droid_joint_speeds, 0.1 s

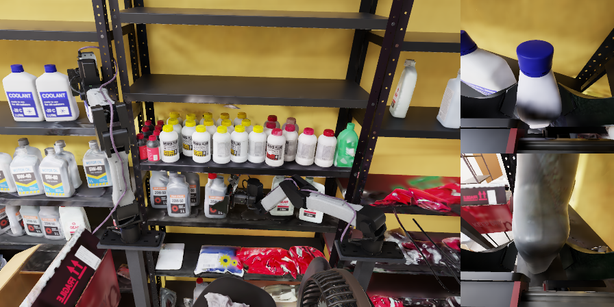R joints 44 191 136 55 -38 1, 417 147 82, 14 99 1, 99 -14 -1, 86. L joints 33 87 88 -1 5 0, 425 656 612, 89 46 -2, 46 -89 1, 86. Camera -806 45 986, 88 3 -47, 4 -100 2

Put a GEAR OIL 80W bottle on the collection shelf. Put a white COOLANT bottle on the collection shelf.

[0.01, -0.06, -0.05, -0.02, 0.03, 0.00, 0.05, 0.00, 0.00, 0.00, 0.00, 0.00, 0.00, 0.05]
